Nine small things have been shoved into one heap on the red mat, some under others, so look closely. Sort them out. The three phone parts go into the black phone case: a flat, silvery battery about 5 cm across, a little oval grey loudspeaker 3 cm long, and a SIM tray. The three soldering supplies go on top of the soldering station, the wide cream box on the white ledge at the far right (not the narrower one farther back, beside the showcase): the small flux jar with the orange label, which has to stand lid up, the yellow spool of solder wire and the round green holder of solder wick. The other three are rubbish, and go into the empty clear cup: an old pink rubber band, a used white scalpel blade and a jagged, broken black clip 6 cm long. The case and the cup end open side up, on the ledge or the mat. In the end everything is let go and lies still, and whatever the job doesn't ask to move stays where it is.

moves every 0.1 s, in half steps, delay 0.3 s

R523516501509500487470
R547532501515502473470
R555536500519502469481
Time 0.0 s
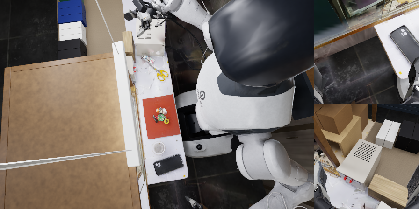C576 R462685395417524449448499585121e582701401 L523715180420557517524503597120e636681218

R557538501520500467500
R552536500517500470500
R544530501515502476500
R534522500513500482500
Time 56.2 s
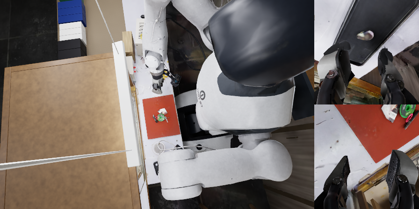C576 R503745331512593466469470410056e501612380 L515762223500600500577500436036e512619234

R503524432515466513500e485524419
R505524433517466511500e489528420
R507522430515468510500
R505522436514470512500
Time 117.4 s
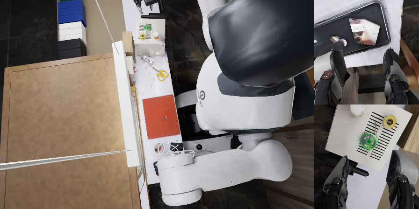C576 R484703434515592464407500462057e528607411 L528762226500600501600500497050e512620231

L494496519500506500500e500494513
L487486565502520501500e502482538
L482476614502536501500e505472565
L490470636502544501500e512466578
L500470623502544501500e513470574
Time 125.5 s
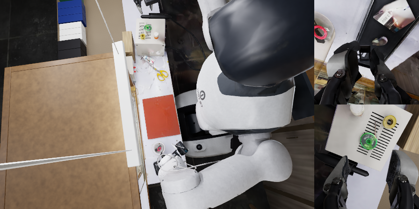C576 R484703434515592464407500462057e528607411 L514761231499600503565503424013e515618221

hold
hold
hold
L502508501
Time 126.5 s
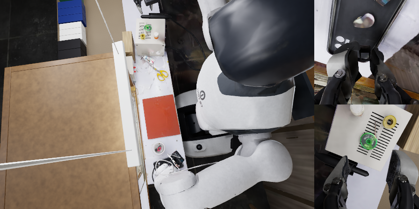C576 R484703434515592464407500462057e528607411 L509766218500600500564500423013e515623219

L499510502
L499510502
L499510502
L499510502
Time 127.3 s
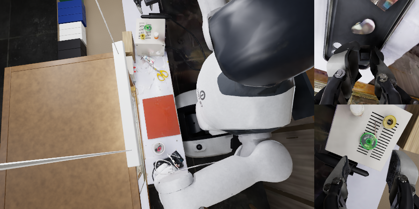C576 R484703434515592464407500462057e528607411 L509770218500600500564500423013e514627218

L497510503
L497508503
L499504502500500500514
L499500502500500500509
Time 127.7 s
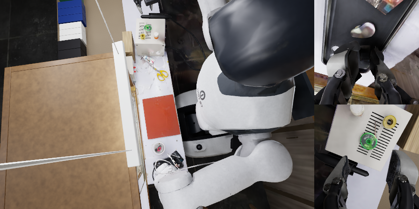C576 R484703434515592464407500462057e528607411 L509772218500600500564500424013e513629218

L499500502500500500506
hold
hold
hold
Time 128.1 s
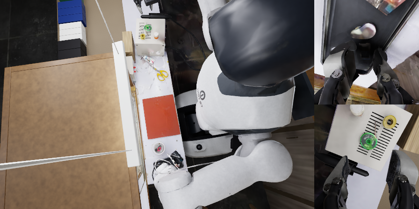C576 R484703434515592464407500462057e528607411 L509773218500600500564500424022e513629218

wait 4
L500488500
L500476500
L498468499
L500468497
L500468497
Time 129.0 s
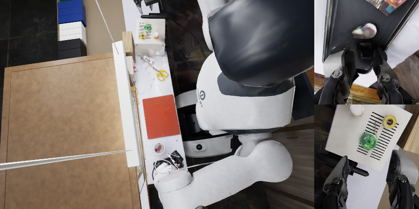C576 R484703434515592464407500462057e528607411 L509771218500600501564500424022e513628218

L500474497
L500474497500500500539
L501472496500500500539
L500470497500498500526
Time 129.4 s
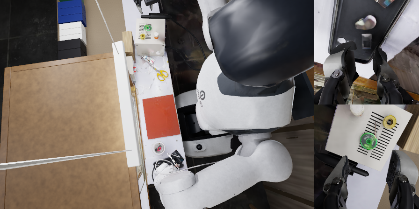C576 R484703434515592464407500462057e528607411 L509765218500600500564500423022e515622219

L500468497500498500507
L500468497
L500474497
L500474497
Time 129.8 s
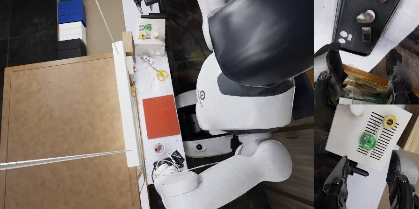C576 R484703434515592464407500462057e528607411 L509760218500600501564500423059e516617219

L500472497
L500468497
L500468497
L500468497
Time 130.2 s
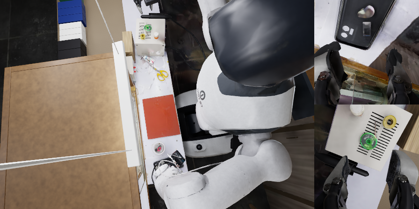C576 R484703434515592464407500462057e528607411 L509755218500600501564500424059e518612219

L500474497
L500486497
L501496496
hold
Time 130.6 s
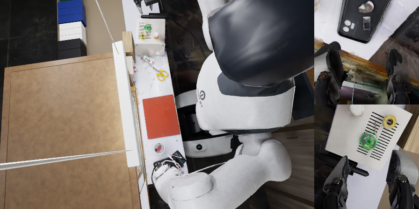C576 R484703434515592464407500462057e528607411 L509749218500600501564500424059e521607220

hold
hold
hold
hold
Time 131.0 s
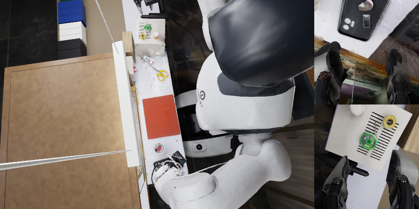C576 R484703434515592464407500462057e528607411 L509748218500600501564500424059e521606220

hold
hold
hold
hold
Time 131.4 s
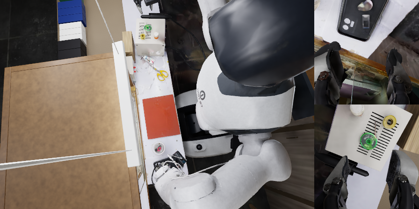C576 R484703434515592464407500462057e528607411 L509748218500600501565500424059e522606220

hold
hold
hold
hold
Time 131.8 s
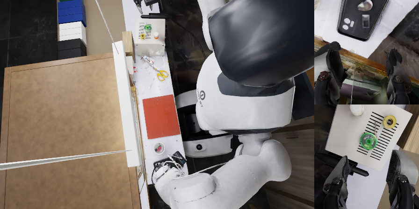C576 R484703434515592464407500462057e528607411 L509748218500600501565500424059e522606220

hold
hold
hold
hold
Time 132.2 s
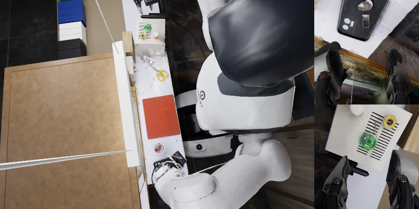C576 R484703434515592464407500462057e528607411 L509748218500600501565500424059e522606220

done
